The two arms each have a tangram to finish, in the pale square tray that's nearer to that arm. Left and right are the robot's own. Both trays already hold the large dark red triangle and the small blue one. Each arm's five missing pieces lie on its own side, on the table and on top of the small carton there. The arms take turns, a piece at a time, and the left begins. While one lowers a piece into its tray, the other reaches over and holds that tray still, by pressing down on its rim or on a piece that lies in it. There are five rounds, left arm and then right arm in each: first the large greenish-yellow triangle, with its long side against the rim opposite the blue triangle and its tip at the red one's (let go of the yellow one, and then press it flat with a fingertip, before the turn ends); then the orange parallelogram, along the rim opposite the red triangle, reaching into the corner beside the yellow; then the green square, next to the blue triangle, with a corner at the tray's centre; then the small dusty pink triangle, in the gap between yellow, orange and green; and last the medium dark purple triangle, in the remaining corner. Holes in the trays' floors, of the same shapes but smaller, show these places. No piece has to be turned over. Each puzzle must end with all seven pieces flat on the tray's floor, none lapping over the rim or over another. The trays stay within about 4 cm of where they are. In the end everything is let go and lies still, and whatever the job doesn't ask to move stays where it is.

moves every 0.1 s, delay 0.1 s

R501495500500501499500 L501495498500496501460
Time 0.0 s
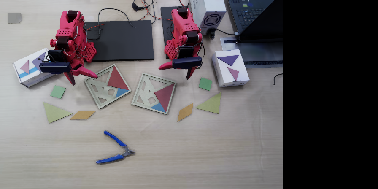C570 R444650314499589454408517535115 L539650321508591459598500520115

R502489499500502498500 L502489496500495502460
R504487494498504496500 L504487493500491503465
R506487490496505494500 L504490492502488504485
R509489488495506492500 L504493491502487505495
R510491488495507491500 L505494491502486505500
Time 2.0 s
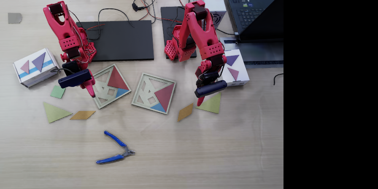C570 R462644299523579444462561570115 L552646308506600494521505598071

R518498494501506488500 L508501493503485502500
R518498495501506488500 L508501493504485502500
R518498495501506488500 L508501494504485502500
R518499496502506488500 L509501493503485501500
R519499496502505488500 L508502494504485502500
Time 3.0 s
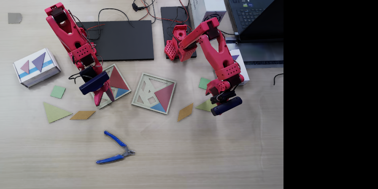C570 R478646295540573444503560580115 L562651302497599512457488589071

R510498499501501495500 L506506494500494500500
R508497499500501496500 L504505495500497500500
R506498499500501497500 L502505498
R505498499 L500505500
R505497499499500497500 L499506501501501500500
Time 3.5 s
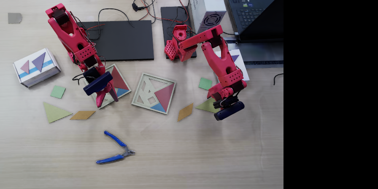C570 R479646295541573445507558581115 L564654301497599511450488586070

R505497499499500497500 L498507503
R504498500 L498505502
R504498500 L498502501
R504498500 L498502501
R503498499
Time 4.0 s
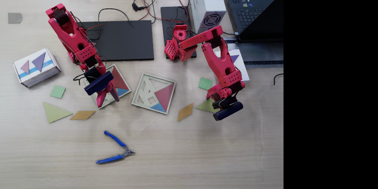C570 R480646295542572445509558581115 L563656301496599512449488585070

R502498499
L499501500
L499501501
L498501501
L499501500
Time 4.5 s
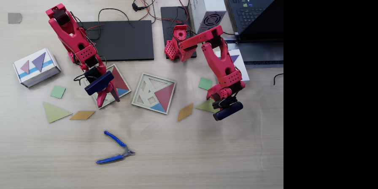C570 R481645295543571444509558581115 L563656301496599512449488585070

L497500499501504501500
L495499498501506501500
L497499498500504501500
L498499498
L498499499
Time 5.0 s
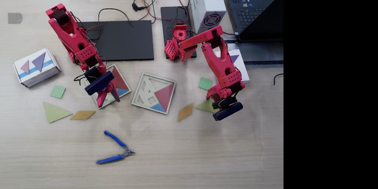C570 R481645295543571444509558581115 L563656301496599512451487586070

L498499499
L498499499
L498499499
L498499498
hold
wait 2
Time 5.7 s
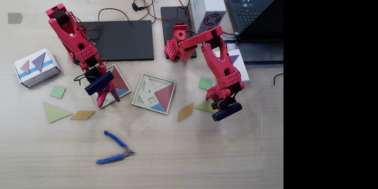C570 R481645295543571444509558581115 L563656301496599512452487587070

hold
L500499500500500500480
L500498499499500500480
L500499499499500500487
hold
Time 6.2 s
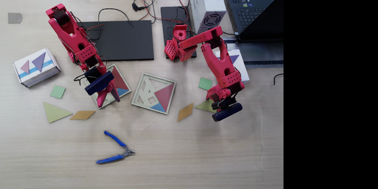C570 R481645295543571444509558581115 L563655300497599511452488587055

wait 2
L501499500500500500506
hold
R502501500502502498460 L497491499499500499500
R505501499503504496460 L494482497
R507502499505505494464 L483480497499505499500
R509502499506507492484 L474482498498509499500
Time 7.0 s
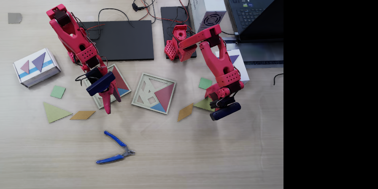C570 R482646295544572445516553583075 L559651300497599513457487589055

R508501499505506493495 L476486499498508499500
R508502499505506494500 L475490503500509499500
R509503499507507493500 L470490504499511499500
R509502500506506493500 L471492503498511499500
R509502500505506493500 L471494505497511499500
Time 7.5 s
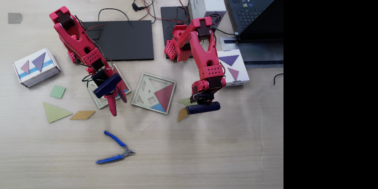C570 R487647295546572448533541585070 L544646300501599511476490596055

R510504500507507493500 L468495507496512499500
R508502499505506494500 L474496506497510500500
R507502500504505495500 L476497509497510500500
R506504500505505495500 L473498514497513500500
R505503500503504496500 L478499512497511500500
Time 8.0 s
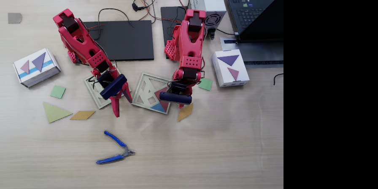C570 R490649295548572450545529584070 L530644305504600508495492600055

R501507501502502499500 L480501515498510500500
R498513503502500501500 L476501519497513501500
R498511502 L482501515497510501500
R497508503502500502500 L486503514498508501500
R496507504503500503500 L486505515498509501500
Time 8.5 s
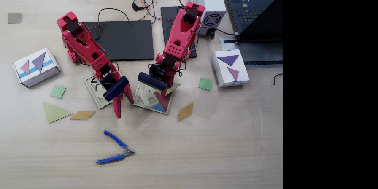C570 R491653295548573451548526584070 L519645313505600505516495599055

R496507504503500503500 L488505514498509501500
R496506504503500502500 L492506510498506501500
R497505503502500502500 L494508507498504501500
R497504503 L496508505499503501500
R497505503502500502500 L497506504
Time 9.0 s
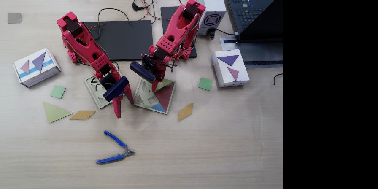C570 R491653295548573451548525584070 L514650319505600502530496595055

R497505503502500502500 L497504503499501501500
R497505503502500502500 L499504501
R497504503 L500505499
R497504503 L500506499500499500500
R498503502 L500507500
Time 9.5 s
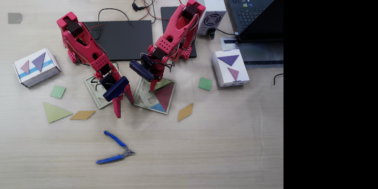C570 R491653295548573451548525584070 L513652320504600502531497595055

R498503502 L500504499
R498503502
R499502502
R499502501
R499502501
R499502501
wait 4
L501499502500500500515
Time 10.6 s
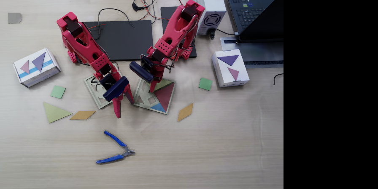C570 R491653295548573451548525584070 L513653320505600502530497595055

L502498503501500499515
L500494501496500504511
L496490498490500509500
L486493492489501510500
L476497487490502510500
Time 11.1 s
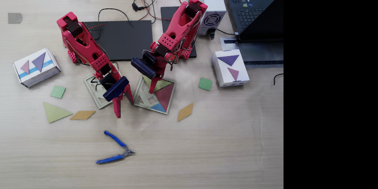C570 R491653295548573451548525584070 L512651319497600493529508595068

L473498485491502510500
L472496485491502511500
L485501493495501506500
L497506500500501500500
L501510502
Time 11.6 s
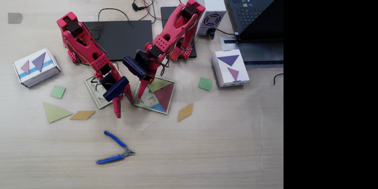C570 R491653295548573451548525584070 L502650313482596479529525592068

L501511501
L503506501500501500500
L504500499499501500500
L506499500
L507499501
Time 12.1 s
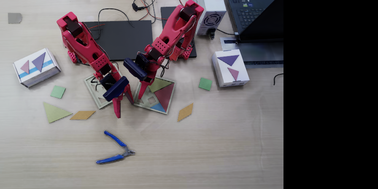C570 R491653295548573451548525584070 L502653314482596479529525592068

L509501501500500499500
L508501500
L510501502500500498500
L510501503501500498500
L507502503
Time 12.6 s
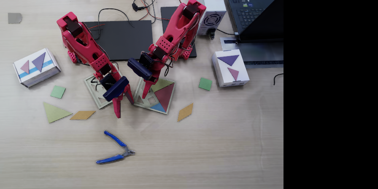C570 R491653295548573451548525584070 L506653314483596478529526592068

L504501501
L498500500
L493500498
L495496499501500500500
L497491499
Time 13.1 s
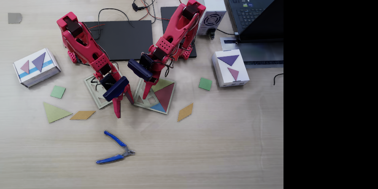C570 R491653295548573451548525584070 L506653314484597479529524593068

L507493502499501500500
L514498505499501499500
L518503508501500497500
L513502505
L508505503
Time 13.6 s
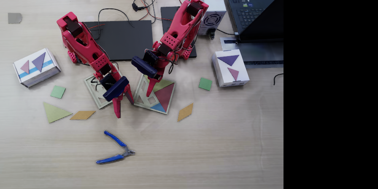C570 R491653295548573451548525584070 L509650315484596478528526592068

L505508502
L503507501
L504505503501501498500
L506505505503501497500
L506505506504500497500
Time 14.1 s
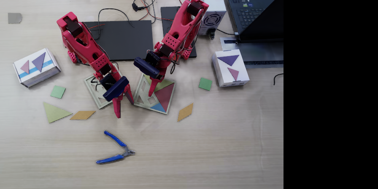C570 R491653295548573451548525584070 L511653316485596478529526592068

L507506507504500496500
L507506506504500496500
L506506506504500497500
L506506506504500497500
L506505505504500497500
L505505505504500497500
L505505506504500497500
L505505505504500497500
L504504504503500497500
L504504504503500498500
L504503504502500498500
L503503503
L503503503
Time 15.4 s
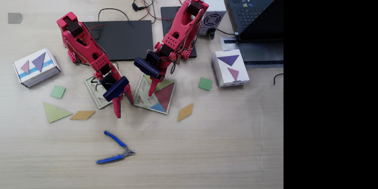C570 R491653295548573451548525584070 L511653316485596478530526592068

L503502502
L502502502
L502502502
L502501502
L501501501
L501501501
L501501501
L501501501
L501501502
L501501502
L501501501
L501501501
L498491495497500502500
L494482490494501504500
R503486497498500498500 L495480486492504503500
R507473494496500495500 L494477481489508504500
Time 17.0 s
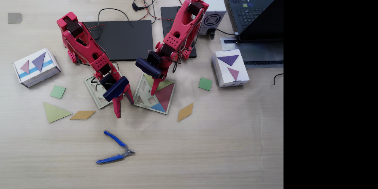C570 R491653295547574451548525584070 L514653318491598484532519593068

R507476494495500495500 L496478477488510503500
R508481492494500494500 L497479474487510503500
R508482492493500493500 L498480472485511503500
R509482491493500493500 L499480471483512503500
R509483491493500493500 L501481471484511502500
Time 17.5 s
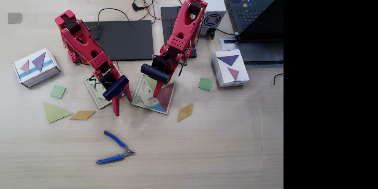C570 R489653297544578455546523585070 L519650313494598482550519585068

R509482491493500493500 L502482471485511501500
R506487494495500495500 L503483472484511500500
R504492496497500497500 L504483472484511500500
R497489493498501500500 L505483473485511499500
R490485489498501504500 L506483473485511498500
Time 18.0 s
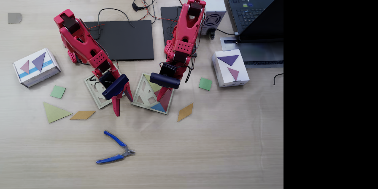C570 R490649296547574452547525585070 L524649307497597477567519572068

R478487485500502510500 L508484473484511497500
R470490483501503513500 L509484473484510497500
R481493488501502508500 L503483477486506499500
R486498493502502506500 L501483479487504500500
R482503493504501509500 L502483478486506499500
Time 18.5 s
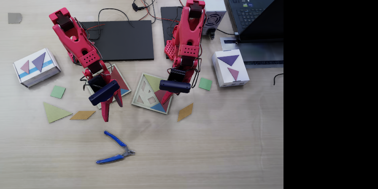C570 R481644290534581451546531583070 L530650303499596474578517560068

R478502492504502510500 L504484478486506498500
R478499493504501509500 L504484478486506498500
R471500493506502511500 L505484478486506497500
R466500491508502512500 L507483477486507497500
R472501493507501509500 L506483478486506497500
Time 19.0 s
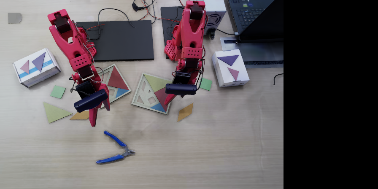C570 R469644286519589458542532585070 L534650302502596472585513551068

R471501495507501508500 L505483478486505497500
R466503497510501509500 L505484478486505497500
R469503498509501507500 L504484479487504497500
R471503500510500506500 L504483479487504498500
R466504503512500506500 L504483479486504497500
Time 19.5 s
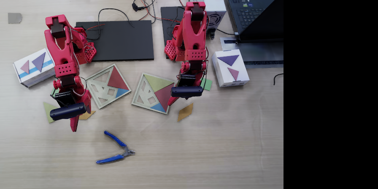C570 R454645284505596471538525589070 L537650300504596471590510543068

R469503502510500505500 L503483479486503498500
R470504505511500503500 L502483480487503498500
R467506508514500502500 L502483481488503498500
R470506508512501501500 L501483481487502498500
R473507509511500500500 L500483481487501499500
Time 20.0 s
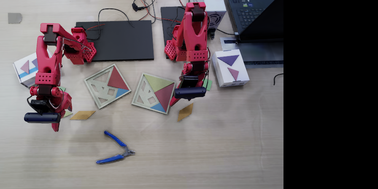C570 R438647286498600492537508593070 L539651299505595470592508539068

R473509511512499499500 L500483481487501499500
R476508511510500498500 L500483482488501499500
R483508508507500498500 L499483482488501499500
R487510506505500498500 L499483482488501499500
R490510505504500498500 L499488488492501500500
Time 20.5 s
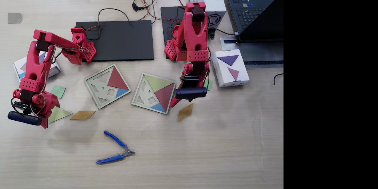C570 R427651291500600507536493593070 L539649297505594466592509539068

R491507503 L499492492494501500500
R494505503502500499500 L499495495496500500500
R497505502 L499497498
R499507503502500499500 L500498499
R499508503
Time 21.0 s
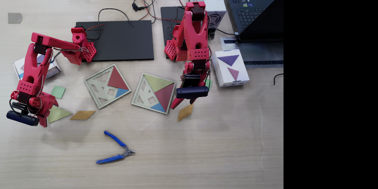C570 R425654292502599511535489593070 L539647295506592460592511538068

R500509504502500499500
R500508504503501499500
R500506504503501499500
R499503502
R499502502
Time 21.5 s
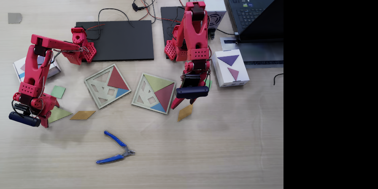C570 R424656292502599512535488593070 L539647295506591460592511538068

R499502502
R499502502
R499502502
R500501502
R500501502
R499501502
R499501501
R499498498498500501480
R498495494496500501480
R498495495497500501487
R500497499
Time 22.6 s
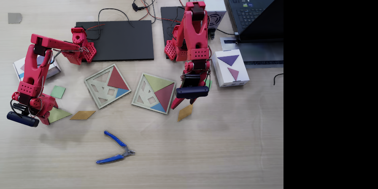C570 R424656291501600508536492593055 L539647295506591460592511538068

hold
hold
R501499500500499500506
hold
hold
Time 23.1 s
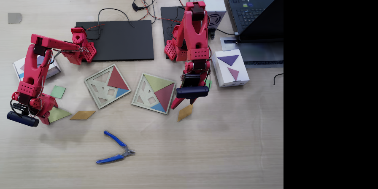C570 R424656291501600509536491593055 L539647295506591460592511538068

L494500500499504500474
L488500500498507500474
L478499499497511500482
L472500500496515500500
L468500501495517500500
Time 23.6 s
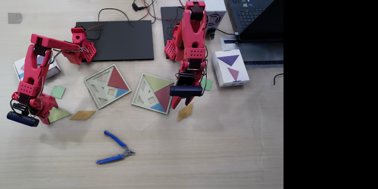C570 R424656291501600509536491593055 L533645294501589454596513527043

L466500503495517501500
R504491501500498500500 L464500506495518501500
R508484502501496500500 L465500508495518502500
R519482504501493500500 L468502511496517502500
R527484508502490500500 L469503512497516502500
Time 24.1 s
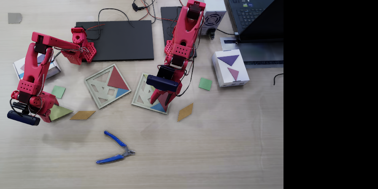C570 R426652292502599512532488594055 L515645295483583447599516494043

R521489507501492500500 L479503509499511501500
R521492510501492500500 L480503510498511501500
R528491512500488500500 L475504514497514502500
R523494509500490500500 L480504513499511501500
R521496511499490500500 L480504515499512501500
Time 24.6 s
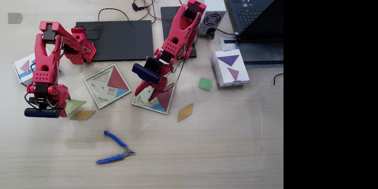C570 R439646296499599512512488599055 L502645300468579447594519471043

R527495515498487500500 L474504519497516502500
R519497510499491500500 L483504514498511501500
R516499513499491500500 L485505514499509502500
R522499519499487500500 L479507520498513503500
R524500524499483500500 L481511522498514502500
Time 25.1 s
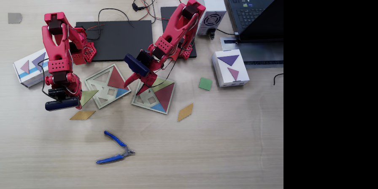C570 R450645304496599512491488599055 L491646307453574451584521451043

R520501525500484500500 L486514518499510501500
R516503526500484500500 L494515510500505500500
R513505526499484500500 L500514504
R507504515499491500500 L502509502
R505505514500493500500 L504508503503500496500
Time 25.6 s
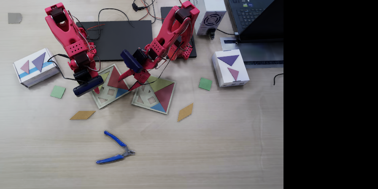C570 R459646316492599510462488592055 L486651313446571455577522441043

R505507516499491500500 L505508504503500495500
R504506513499492500500 L505508504503500496500
R502507508499496500500 L503504503
R502509506499497499500 L503504503
R501509505499497500500 L503504502
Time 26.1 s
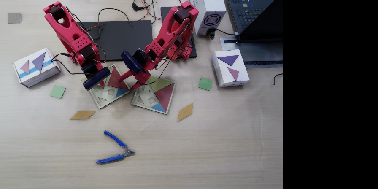C570 R461649323491599509450488586055 L486652313447573456578521441043

R501508504 L503504502
R501505502499499500500 L502504503
R500505502 L503504502
R500507501501500501500 L502504502
R499508501 L502503502
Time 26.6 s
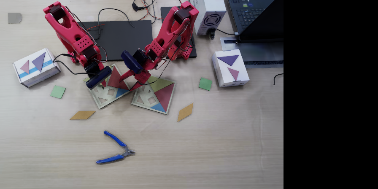C570 R461652324491599508448488585055 L486652313447573456578521441043

R499507502 L502503502
R499504501 L502503502
L502502501
L501502501
L501502501
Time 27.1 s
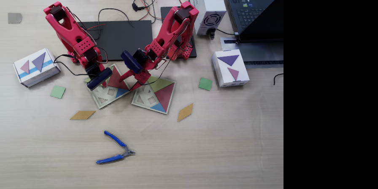C570 R461654324491599509448488585055 L486652313447573456578521441043

hold
hold
L501501501
hold
hold
R499499501500500500518
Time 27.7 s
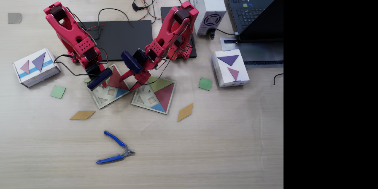C570 R461654324491599509448488585055 L486652313447573456578521441043

R499497502500500500518
R500493498499500499513
R501490494498500498500
R499494481499500497500
R497498470
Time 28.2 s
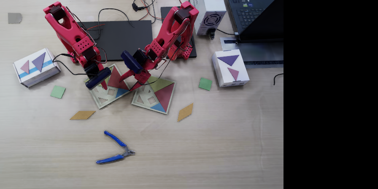C570 R460652323491599510448487585072 L486652313447573457578521441043

R495500469502501499500
R495499469501501498500
R497501481
R499505494
R500508500
